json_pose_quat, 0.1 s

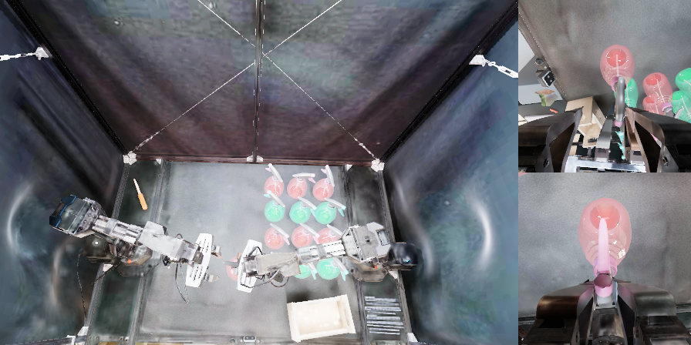R -80 46 217, 12 31 -95, -98 22 -5, 11. L -95 110 270, -7 -39 -92, 99 -17 0, 50. Camera -229 8 1245, 44 -2 -90, 2 -100 3
{"right": {"position": [-0.080, 0.046, 0.217], "rotation": [0.143, -0.621, 0.766, 0.083], "gripper": 0.011}, "left": {"position": [-0.095, 0.110, 0.270], "rotation": [0.132, 0.749, 0.630, -0.155], "gripper": 0.050}}

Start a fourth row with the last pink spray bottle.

{"right": {"position": [-0.017, 0.034, 0.220], "rotation": [0.140, -0.576, 0.802, 0.070], "gripper": 0.000}, "left": {"position": [-0.093, 0.129, 0.295], "rotation": [0.133, 0.751, 0.627, -0.158], "gripper": 0.052}}
